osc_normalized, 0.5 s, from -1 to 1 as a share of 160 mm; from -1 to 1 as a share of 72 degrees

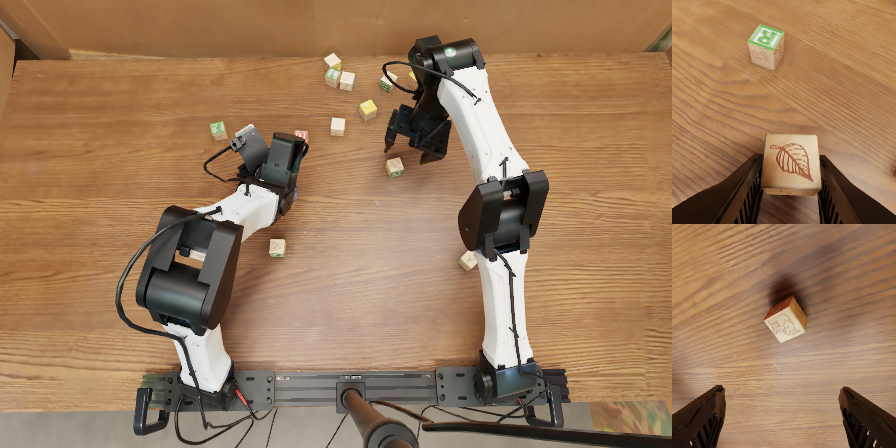R 444 -109 107, -11 22 -97, -32 -93 -17, 72. L 459 200 48, 66 38 -65, 55 -83 7, 30. Camera 26 37 893, 32 -1 -95, -1 -100 0

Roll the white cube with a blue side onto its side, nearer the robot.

[0.043, -0.005, -0.017, 0.129, 0.215, -0.526, -0.49, -0.357, -0.429, -0.030, -0.474, 0.280, 0.200, 0.50]
